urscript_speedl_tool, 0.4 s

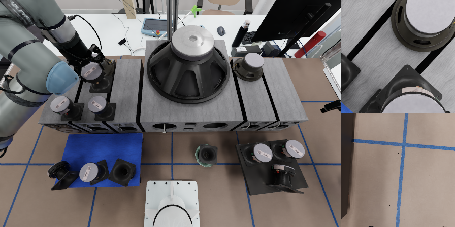R 817 624 284, 3 100 0, 100 -3 7, 88. L -312 452 366, 0 100 1, 70 0 71, 81. Camera 811, 1 92 39, 100 -1 0

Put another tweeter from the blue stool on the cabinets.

speedl(in_tool([0.000, 0.000, 0.000, 0.00, 0.00, 0.00]), a=5) # right
rq_move(0) # right
speedl(in_tool([-0.001, 0.000, 0.058, 0.00, 0.00, 0.00]), a=5) # left
rq_move(136) # left
